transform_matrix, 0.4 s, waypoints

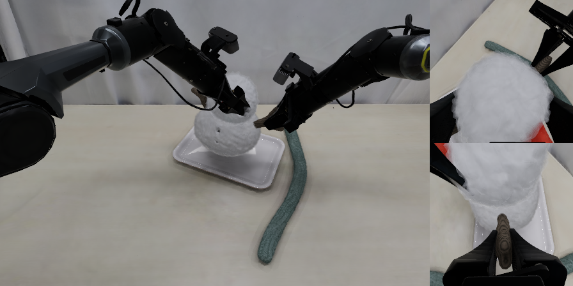R 470 -142 151, 25 57 -78, 91 -41 -2, 13. L 503 -55 186, 31 -63 -71, -89 -46 2, 93. Camera 5 -3 494, 75 -3 -66, -1 -100 3
right matrix: 0.331 0.911 0.247 0.470 0.707 -0.413 0.574 -0.142 0.625 -0.015 -0.780 0.151; gripper: 0.013
left matrix: 0.333 -0.890 0.311 0.503 -0.626 -0.456 -0.632 -0.055 0.705 0.016 -0.709 0.186; gripper: 0.093

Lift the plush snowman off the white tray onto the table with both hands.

right matrix: 0.316 0.918 0.238 0.331 0.712 -0.395 0.581 -0.103 0.627 -0.014 -0.779 0.149; gripper: 0.000
left matrix: 0.345 -0.878 0.331 0.359 -0.618 -0.478 -0.624 -0.015 0.706 0.011 -0.708 0.184; gripper: 0.053
